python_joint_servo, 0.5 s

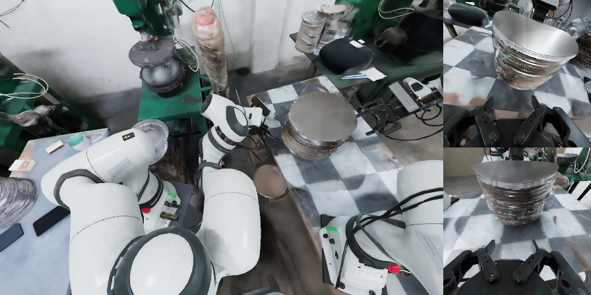R joints -89 60 65 -119 -20 114 -116, 446 -422 50, -21 70 -68, 96 29 0, 90. L joints 44 -77 -105 -149 -143 107 80, 344 -70 54, 23 -68 -70, -82 -52 24, 90. Camera -99 -9 708, 46 19 -87, 21 -97 -10
right.servo_j([-1.551, 1.050, 1.140, -2.084, -0.355, 1.983, -2.016])
right.gripper.move(0.090)
left.servo_j([0.776, -1.346, -1.829, -2.604, -2.496, 1.870, 1.388])
left.gripper.move(0.090)

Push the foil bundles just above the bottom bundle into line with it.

right.servo_j([-1.583, 1.017, 1.167, -2.071, -0.349, 1.964, -2.016])
left.servo_j([0.701, -1.412, -1.790, -2.718, -2.494, 1.777, 1.662])
